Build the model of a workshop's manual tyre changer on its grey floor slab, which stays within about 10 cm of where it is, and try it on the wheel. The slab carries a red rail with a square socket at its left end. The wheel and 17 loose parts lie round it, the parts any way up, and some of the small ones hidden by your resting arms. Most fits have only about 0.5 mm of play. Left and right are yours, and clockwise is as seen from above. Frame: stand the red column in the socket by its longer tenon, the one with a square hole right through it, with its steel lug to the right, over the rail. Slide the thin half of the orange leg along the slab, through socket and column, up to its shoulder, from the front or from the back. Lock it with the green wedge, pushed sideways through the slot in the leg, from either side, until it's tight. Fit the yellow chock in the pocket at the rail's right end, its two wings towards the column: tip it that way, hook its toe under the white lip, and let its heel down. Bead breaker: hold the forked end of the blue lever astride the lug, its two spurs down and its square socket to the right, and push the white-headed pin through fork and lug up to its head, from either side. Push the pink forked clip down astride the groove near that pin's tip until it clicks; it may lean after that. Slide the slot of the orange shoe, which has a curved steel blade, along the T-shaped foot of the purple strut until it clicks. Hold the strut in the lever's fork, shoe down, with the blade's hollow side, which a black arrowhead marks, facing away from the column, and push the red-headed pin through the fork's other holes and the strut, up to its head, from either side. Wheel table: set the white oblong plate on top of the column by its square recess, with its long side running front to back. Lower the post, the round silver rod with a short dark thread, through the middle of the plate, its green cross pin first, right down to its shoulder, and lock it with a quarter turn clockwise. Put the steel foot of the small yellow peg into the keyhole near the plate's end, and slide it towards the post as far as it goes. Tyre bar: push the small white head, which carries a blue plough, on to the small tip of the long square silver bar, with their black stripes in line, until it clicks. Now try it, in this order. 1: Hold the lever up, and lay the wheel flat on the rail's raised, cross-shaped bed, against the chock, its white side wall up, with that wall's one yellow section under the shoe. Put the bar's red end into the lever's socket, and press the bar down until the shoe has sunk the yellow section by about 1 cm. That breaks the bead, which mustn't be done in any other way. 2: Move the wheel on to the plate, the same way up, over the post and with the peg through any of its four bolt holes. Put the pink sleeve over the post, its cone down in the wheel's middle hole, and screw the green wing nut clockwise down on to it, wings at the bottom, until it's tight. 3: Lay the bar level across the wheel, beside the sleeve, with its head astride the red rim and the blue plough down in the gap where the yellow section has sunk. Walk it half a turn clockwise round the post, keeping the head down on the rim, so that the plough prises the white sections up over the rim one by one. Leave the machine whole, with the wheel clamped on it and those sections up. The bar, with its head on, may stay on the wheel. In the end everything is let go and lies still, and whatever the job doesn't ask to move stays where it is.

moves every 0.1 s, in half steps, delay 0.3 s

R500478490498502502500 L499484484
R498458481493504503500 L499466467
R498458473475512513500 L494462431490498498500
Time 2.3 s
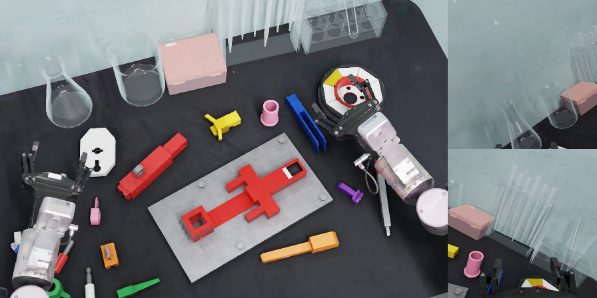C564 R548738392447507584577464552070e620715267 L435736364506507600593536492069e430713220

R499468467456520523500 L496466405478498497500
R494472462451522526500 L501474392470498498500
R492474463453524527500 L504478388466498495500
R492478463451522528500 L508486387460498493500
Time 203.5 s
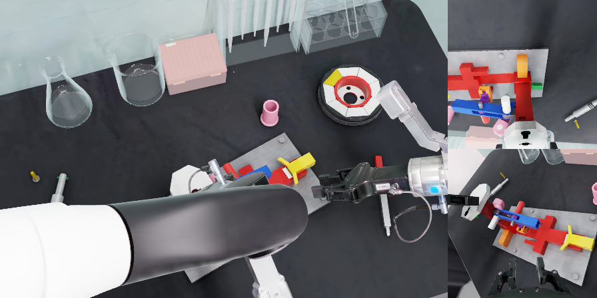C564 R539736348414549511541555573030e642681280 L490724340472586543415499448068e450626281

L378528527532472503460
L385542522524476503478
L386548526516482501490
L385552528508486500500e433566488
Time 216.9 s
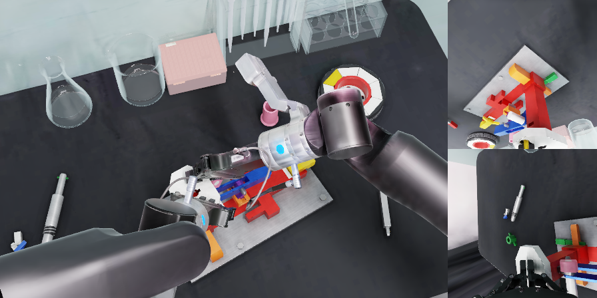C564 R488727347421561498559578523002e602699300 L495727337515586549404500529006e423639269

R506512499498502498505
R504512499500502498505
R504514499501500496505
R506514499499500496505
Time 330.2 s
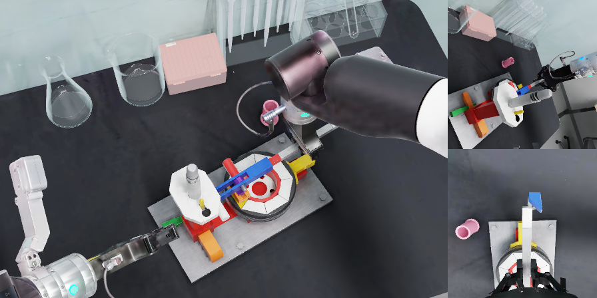C564 R532738367510599507551501414011e577636314 L482714322565552555565424494019e408688214

R487502493
R491500494
R493500496
R493500496
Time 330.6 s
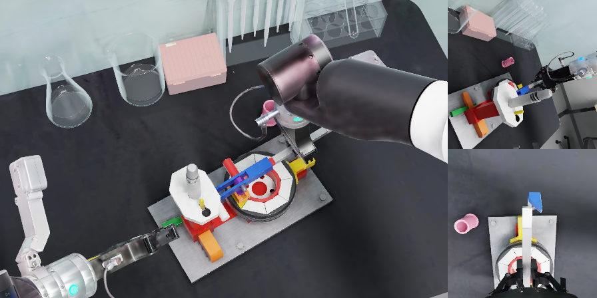C564 R530739365510599507551501414011e576637313 L482714322565552555565424494019e408688214

R495500497
hold
hold
hold
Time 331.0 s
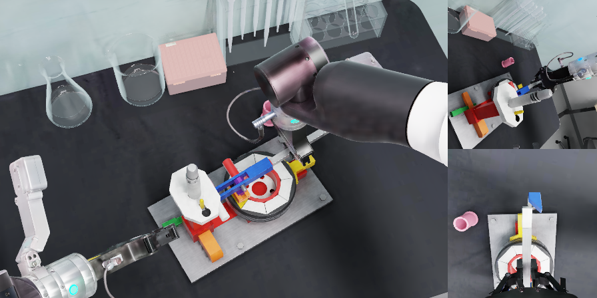C564 R530739365510599507551501414011e576637314 L482714322565552555565424494019e408688214

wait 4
R500506500497500503491
R502512500496500507491
R504516501494502511491
R504516501494502511491
R504518501494502509491
R504520501494500509491
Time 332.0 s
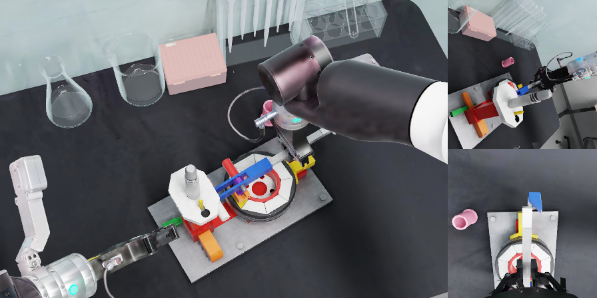C564 R529740365505600504551501414011e577638314 L482714322565552555565424494019e408688214

R502520500494500509491
R502520498494502511491
R502520498494502511491
R502520498494502509491
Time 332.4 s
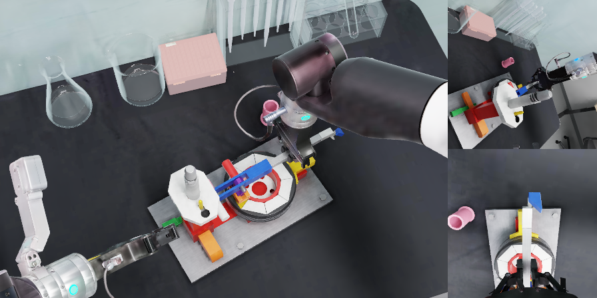C564 R529743365499600500551500414011e580641315 L482714322565552555565424494019e408688214

R502514500497500505491
R502514498497500505491
R502516498494500507491
R502514498497502505491
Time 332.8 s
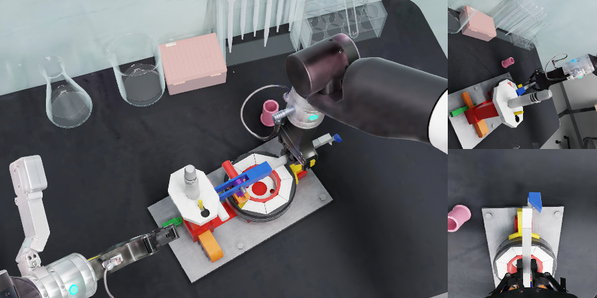C564 R529746365492600496551500414010e583644316 L482714322565552555565424494019e408688214

R502514498497502505491
R500518498494500509491
R502514498494500507491
R502508498
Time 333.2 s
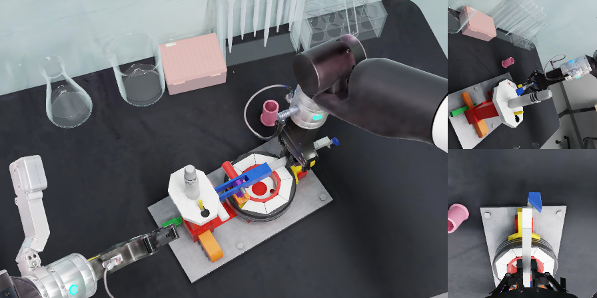C564 R529748365488599494551501414010e584646316 L482714322565552555565424494019e408688214

R502504498
R502504498
R502504498
R502504498
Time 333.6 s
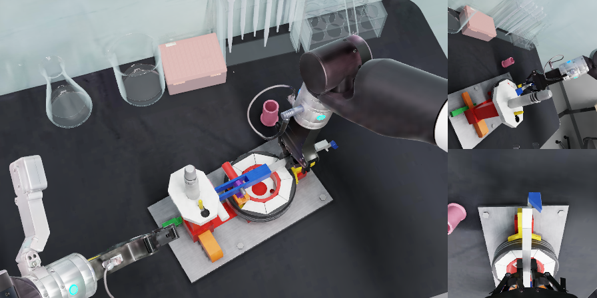C564 R528749365485598491551500414011e585648316 L482714322565552555565424494019e408688213

R502504498
R502504498
R502504498
R502502498500500498514 L503516484
R502502498500500498508 L506534471
R502498500500500500505 L510542461
R502490502 L510542461498500498500
R501484504 L507524475
R499480504 L502510490
R501466506
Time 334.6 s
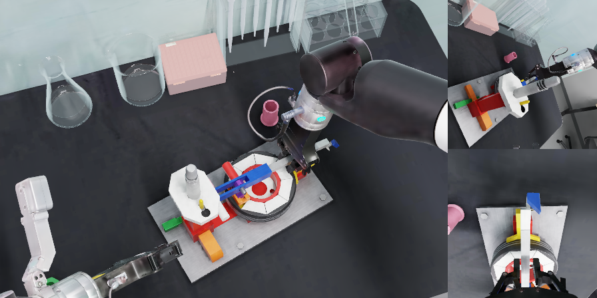C564 R529749364485598491550500414018e585648316 L483720317565552555565424494019e408687209

R505454505
R501446506502506500500
R497444503502512500500
R494452501506536501510
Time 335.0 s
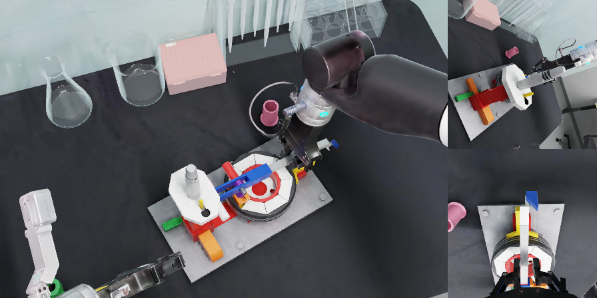C564 R530744364485598491551500414018e586645316 L484723315566552555564424495019e408686207

R492462500508556502510
R491470494507560504507
R489472496507560508500
R489476494502560511500e548516496
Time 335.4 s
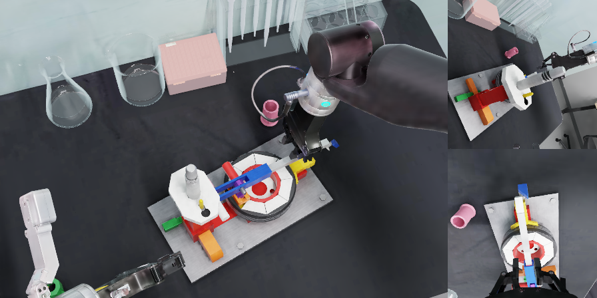C564 R529736365483599498526503404026e591640314 L484723315566552555564424495019e408686207

R489480494499562512500e546530498
R488486491495562513500
R490488490493558515500
R488490491490558516500
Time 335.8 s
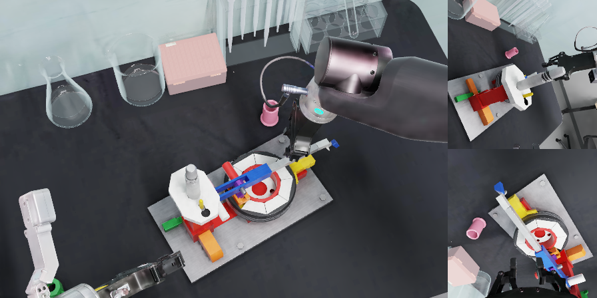C564 R527731365479597510479506402028e599641313 L484723315566552555564424495019e408686207

R490494492488560516500e519516496
R490494492484560517500e509492496
R497492497483562515500
R496494499479562512500
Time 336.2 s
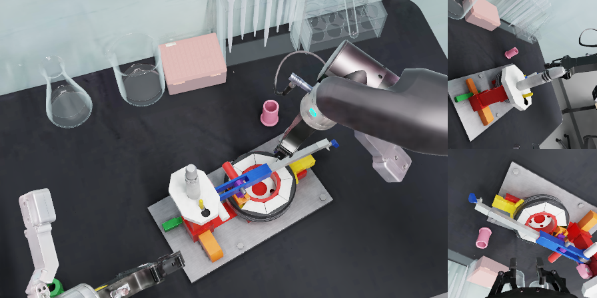C564 R524730363474596514440495420028e606648313 L484723315566551555564424495019e408686207

R494496499477558511500
R494496501477556511500
R494498499476554509500
R492500498472554508500
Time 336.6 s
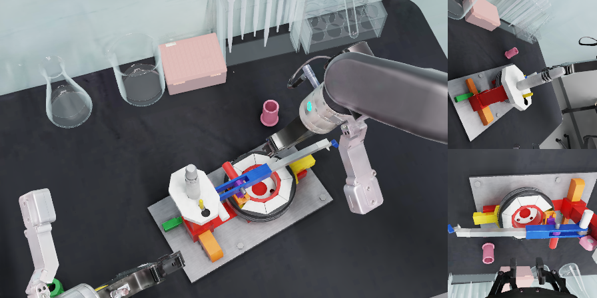C564 R523729362471595511414479453028e606647312 L484723315566551555564424495019e408686207

R492500498470554506500
R494504499471554504500
R490504498469554503500
R490506498467552501500
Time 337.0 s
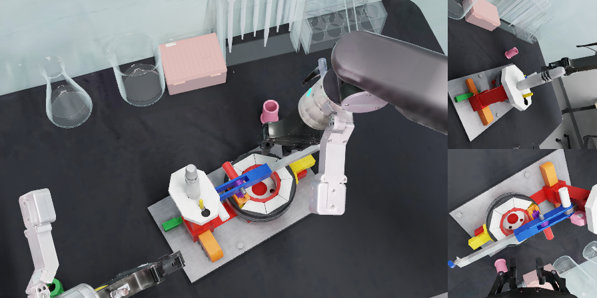C564 R522730361468594505405468497028e605647313 L484723315566551555564424495019e408686207

R490506498467552499500
R488508497466552497500
R488510497466552495500
R488514497467552493500
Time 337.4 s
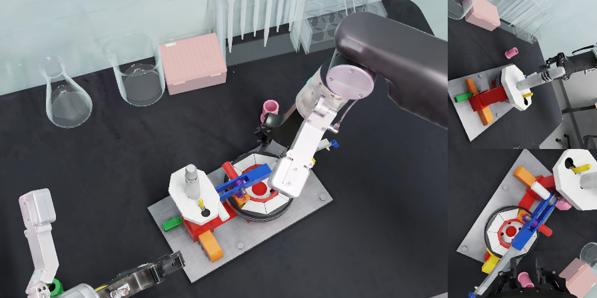C564 R520731359466594493416473547028e601650314 L484723315566551555564424495019e408686207

R489516496465552490500
R485526495477536493500
R481532494488518497500
R489520496494508499500e483500502
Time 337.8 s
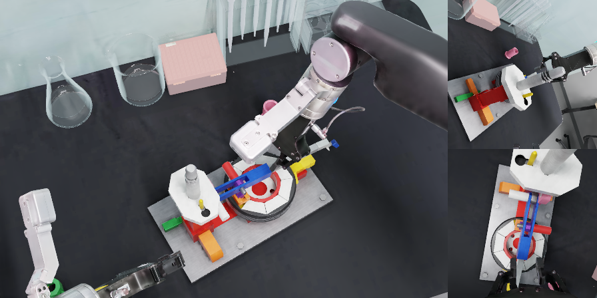C564 R519734358467593482441495581028e596654316 L484723315566551555564424495019e408686207

R496504501e489490502
R501496506
R497496503
R497496503
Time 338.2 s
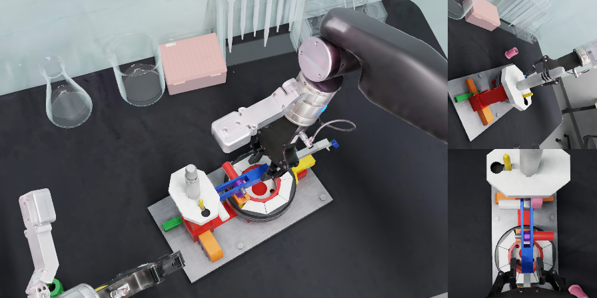C564 R517739357467592479448501586028e592656316 L484723315566551555564424495019e408686207

R498496502
R498496502
hold
hold
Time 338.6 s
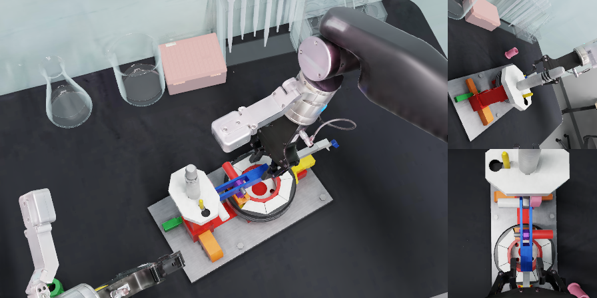C564 R516738357467592480448500586028e592655316 L484723315566551555564424495019e408686207

hold
R494510499
R491518496500498498500
R493522492
R495520495
R497514497
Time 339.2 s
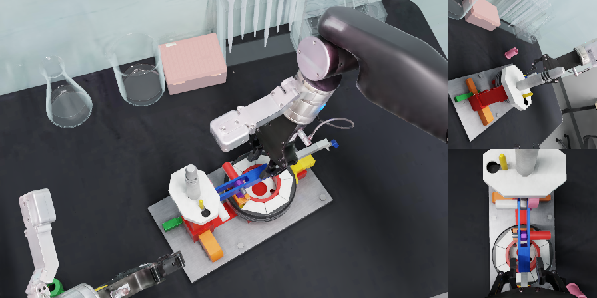C564 R515740357467592480448500585028e591655316 L484723315566551555564424495019e408686207

R497514497e487494501
R498516498e487492501
R500514500
R498510500
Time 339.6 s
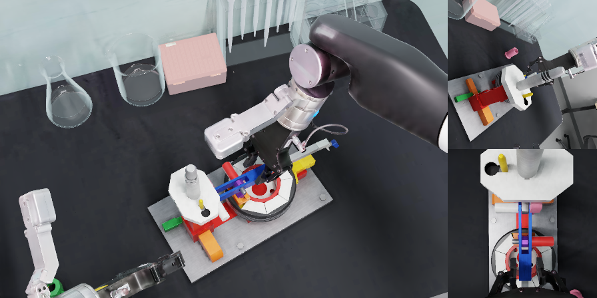C564 R514743356467592479448500585028e589656317 L484723315566551555564424495019e408686207

R498506498500500500473
R500504498500500498473
R500502498500500498483
R502502498500500500483
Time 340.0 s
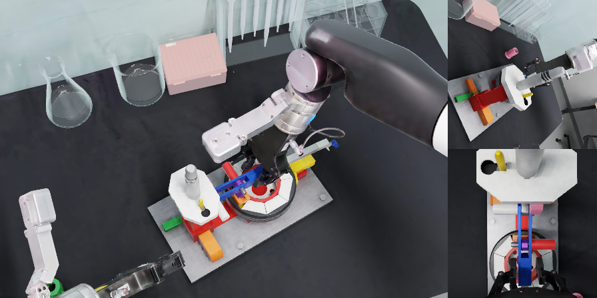C564 R513744356468592480448500585023e588656317 L484723315566551555564424495019e408686207

R502504500500500500483
hold
hold
hold
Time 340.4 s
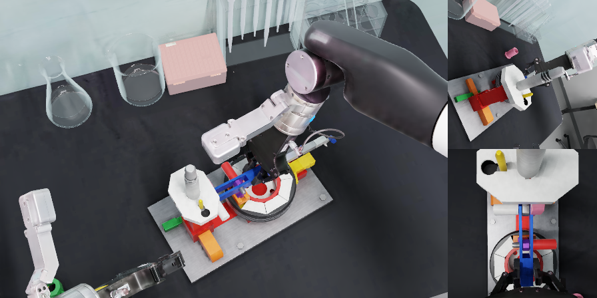C564 R513744356468593480448500585018e587655317 L484723315566551555564424495019e408686207

hold
R502496498504500491490
R502488498510500482490
R500482498513498476490
R498480500515498479490
R496482499515498479490
R497482497513498478490
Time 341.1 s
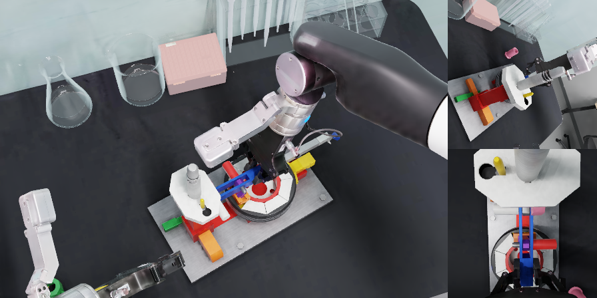C564 R514743356478596485448501586018e585652316 L484723315566551555564424495019e408686207

R495480497513498478490
R495480497513498478490e453460490
R495480497515498479490e450462487
R495480497515498477490
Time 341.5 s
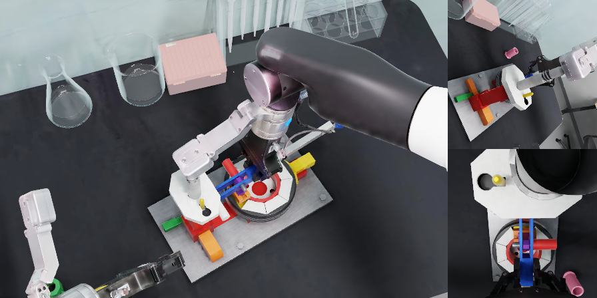C564 R514739356493600495448501586018e578646315 L484723315566551555564424495019e408686207

R493482496513500478490
R493482496513500478490
R495490497509498488490
R496496499
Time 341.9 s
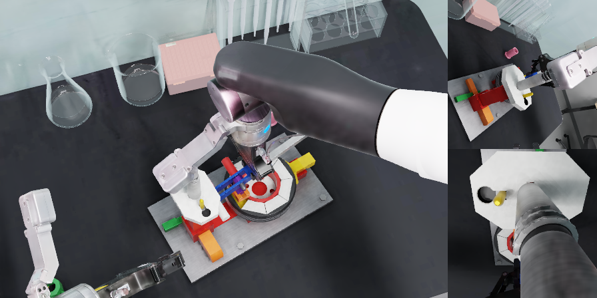C564 R513736355510599505448501586018e569640313 L484723315566551555564424495019e408686207

hold
hold
hold
L513506505511498504530
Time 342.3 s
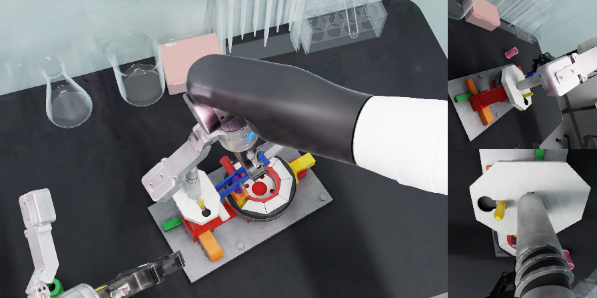C564 R512735355515599509448501585018e565639312 L484723315566551555564424495019e408686207

L525514509525496507530
L561532511537498508519
L580546519548496513500
L601550524546498512500
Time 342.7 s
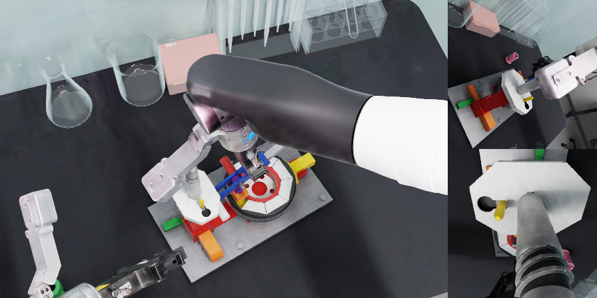C564 R512735355515599509448501585018e565639312 L484723317563550560567427490037e410688207

L604558529540498513500
L604554541532496515500
L602554547524494520500
L596548558514490528500
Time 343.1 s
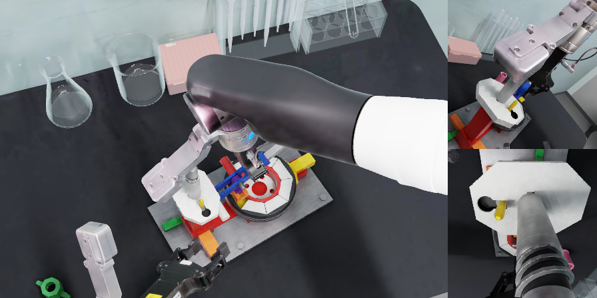C564 R512735355515599509448501585018e565639312 L501733324555530578578447466048e422705208

L593548563505486534500
L574532565493484540500
L558524564480480543500
L534504559481480539500
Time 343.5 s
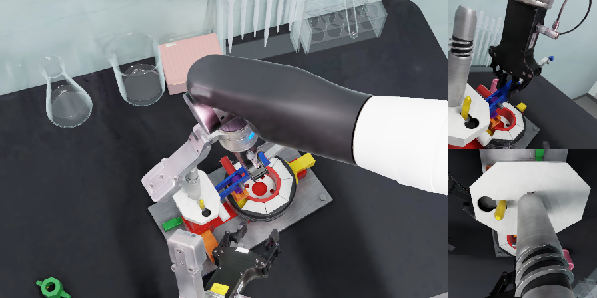C564 R512734355515599509448501585018e565639312 L517743333544530585588466467048e438718217

L525496546481484533500
L510502541485488523500
L507504542492494510500
L501508525497496505500
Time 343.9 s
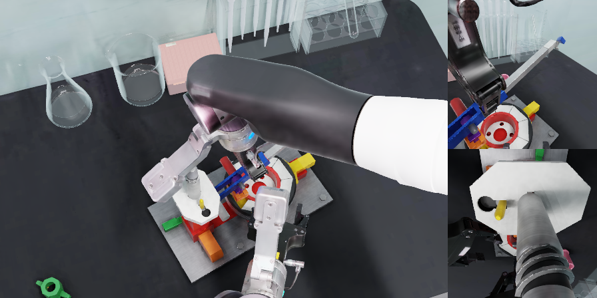C564 R512734355515599509448501585018e565639312 L525749345519551584598492483048e457724233

L500502508
hold
hold
hold
